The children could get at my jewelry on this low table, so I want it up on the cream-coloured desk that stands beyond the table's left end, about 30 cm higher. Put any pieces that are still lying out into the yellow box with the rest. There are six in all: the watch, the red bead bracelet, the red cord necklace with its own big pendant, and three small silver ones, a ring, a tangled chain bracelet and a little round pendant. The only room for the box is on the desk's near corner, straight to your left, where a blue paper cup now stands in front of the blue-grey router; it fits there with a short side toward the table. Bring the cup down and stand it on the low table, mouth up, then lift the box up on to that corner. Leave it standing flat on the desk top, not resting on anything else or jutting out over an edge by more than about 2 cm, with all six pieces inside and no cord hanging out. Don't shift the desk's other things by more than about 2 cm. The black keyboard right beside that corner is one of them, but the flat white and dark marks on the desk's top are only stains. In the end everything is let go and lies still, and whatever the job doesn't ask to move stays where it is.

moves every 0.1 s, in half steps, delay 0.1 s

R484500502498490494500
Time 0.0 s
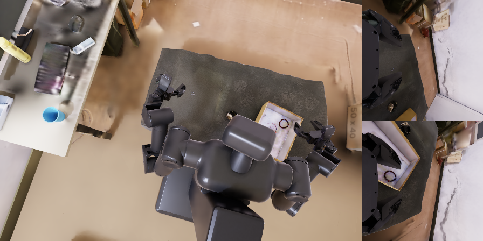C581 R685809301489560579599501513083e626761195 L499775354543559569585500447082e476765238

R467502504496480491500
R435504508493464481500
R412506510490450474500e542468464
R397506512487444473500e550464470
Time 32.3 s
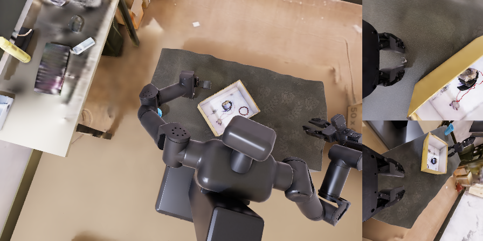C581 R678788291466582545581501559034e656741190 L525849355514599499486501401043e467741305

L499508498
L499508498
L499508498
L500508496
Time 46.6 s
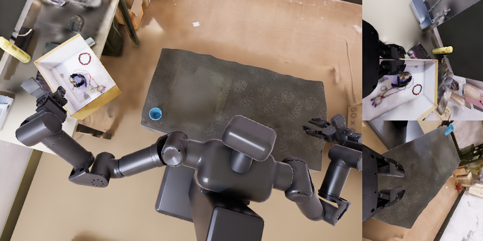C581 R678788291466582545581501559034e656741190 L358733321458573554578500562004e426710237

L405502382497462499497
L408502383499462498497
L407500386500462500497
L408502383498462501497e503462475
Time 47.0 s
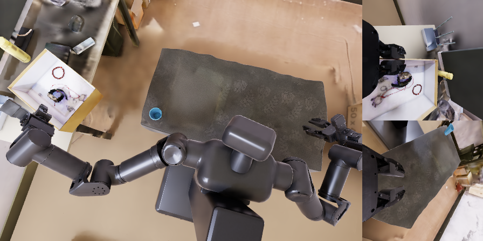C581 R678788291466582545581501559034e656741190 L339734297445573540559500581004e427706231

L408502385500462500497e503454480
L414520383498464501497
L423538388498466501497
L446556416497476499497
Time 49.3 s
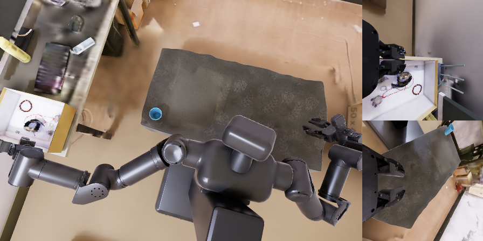C581 R678788291466582545581501559034e656741190 L313751263434573517525500597004e428705227

L500510500
L501510502
L503512501
L501510502
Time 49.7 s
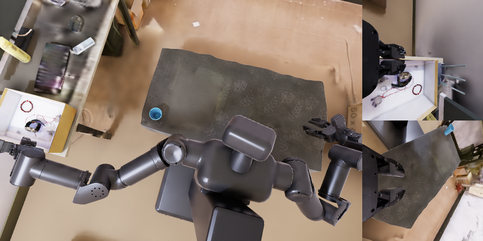C581 R678788291466582545581501559034e656741190 L313753263434573517525500597004e428706227

L500510500
L500510500
L502512499
L500512500
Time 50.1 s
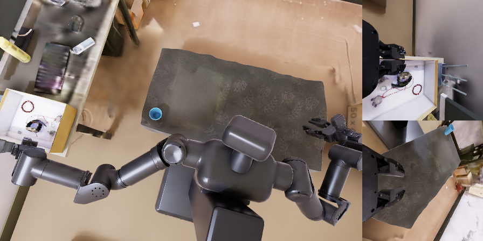C581 R678788291466582545581501559034e656741190 L313754263434573517525500597004e428707227

L501512502
L503512501
L500500500
L500500500500500500497
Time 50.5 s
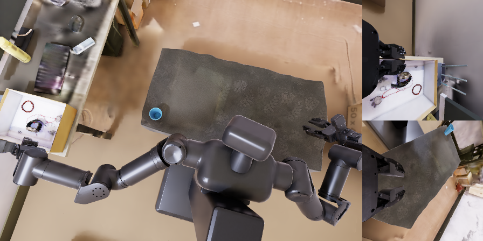C581 R678788291466582545581501559034e656741190 L312755263434573518525500597004e429707227

hold
hold
L500502500500500500531
L500502500500500500531
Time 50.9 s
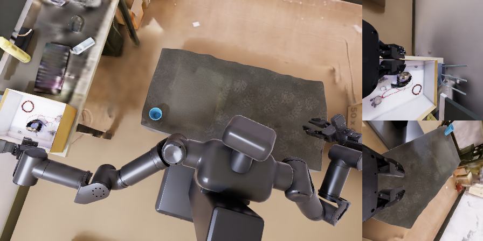C581 R678788291466582545581501559034e656741190 L312755263434573518525500597006e429707227

L502502499500500500525
L502502499500500500511
L501504497
hold
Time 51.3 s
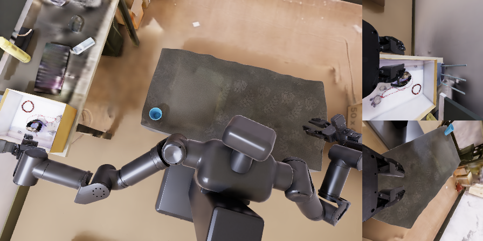C581 R678788291466582545581501559034e656741190 L312755263433572518526499597033e429707227

hold
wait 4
L507486497
L514472497
L524444495
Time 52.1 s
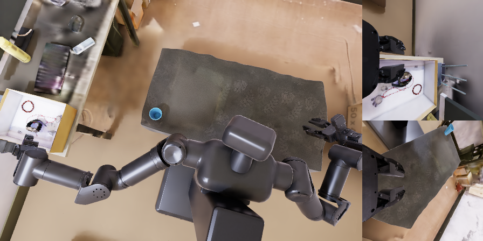C581 R678788291466582545581501559034e656741190 L314754263434573518525500597034e429707226

L531422492
L529420491
L525428492
L518450495
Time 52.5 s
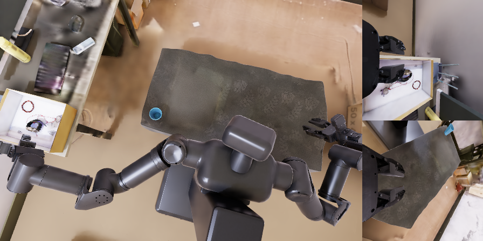C581 R678788291466582545581501559034e656741190 L320741261434573518525500597034e430705223

L510468498
L506486500e502482489
L502492499e503482490
L500500494
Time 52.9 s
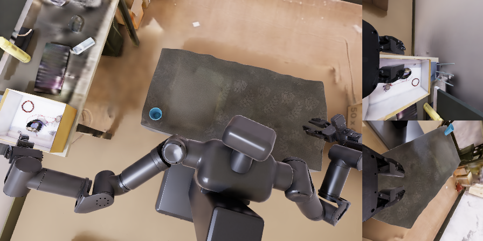C581 R678788291466582545581501559034e656741190 L322735261433572519526499597034e431703221

hold
hold
hold
hold
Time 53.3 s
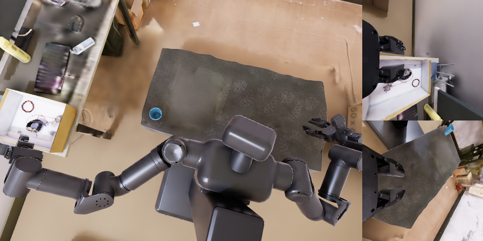C581 R678788291466582545581501559034e656741190 L322735260433572518525499597034e431702220

hold
hold
hold
hold
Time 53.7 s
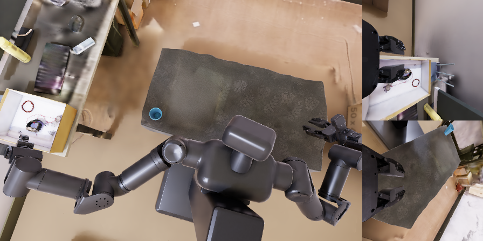C581 R678788291466582545581501559034e656741190 L322735260433572518526499597034e431702220

hold
hold
hold
hold
